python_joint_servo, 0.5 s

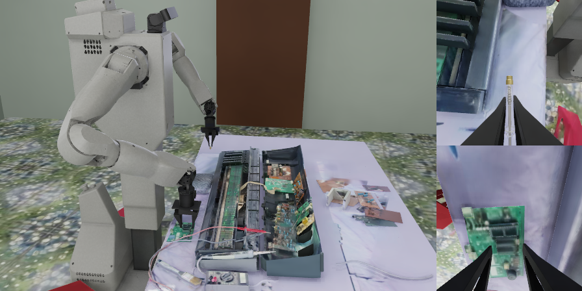R joints 18 -73 29 121 19 -38 54, 264 -353 24, -1 1 -100, 100 -1 -1, 43. L joints 28 96 -82 -111 26 -13 31, 266 397 82, 9 -61 -79, -99 -12 -2, 11. Camera 534 -1816 891, -10 93 -34, 99 10 0
right.servo_j([0.317, -1.280, 0.502, 2.105, 0.325, -0.656, 0.935])
right.gripper.move(0.043)
left.servo_j([0.492, 1.670, -1.439, -1.940, 0.462, -0.230, 0.544])
left.gripper.move(0.011)

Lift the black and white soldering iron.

right.servo_j([0.750, -1.350, -0.084, 2.103, -0.371, -0.807, 0.723])
right.gripper.move(0.044)
left.servo_j([0.459, 1.579, -1.475, -1.760, 0.438, -0.329, 0.527])
left.gripper.move(0.000)
